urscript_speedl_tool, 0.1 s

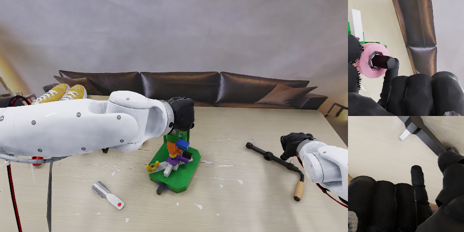R 429 617 430, -17 98 13, -60 0 -80, 28, tips -43 -128 196, -23 -159 195, -42 -128 96, -29 -131 86, -8 -124 83. L -12 404 415, -31 79 52, 86 0 51, 44, tips -25 123 204, -16 175 190, -28 134 93, -16 135 89, 2 128 78. Camera 686, -1 69 73, 100 1 0

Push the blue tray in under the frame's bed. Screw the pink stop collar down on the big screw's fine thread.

speedl(in_tool([0.000, 0.000, 0.000, 0.00, 0.00, 0.00]), a=5) # right
rq_move(171) # right
set_thumb([0.000, 0.000, 0.000]) # right
set_index([0.000, 0.000, 0.000]) # right
set_middle([0.000, 0.000, 0.000]) # right
set_ring([0.000, 0.000, 0.000]) # right
set_little([0.000, 0.000, 0.000]) # right
speedl(in_tool([0.004, -0.004, -0.003, 0.36, -0.04, -0.43]), a=5) # left
rq_move(255) # left
set_thumb([0.000, 0.000, 0.000]) # left
set_index([0.000, 0.000, 0.000]) # left
set_middle([0.000, 0.000, 0.000]) # left
set_ring([0.000, 0.000, 0.000]) # left
set_little([0.000, 0.000, 0.000]) # left
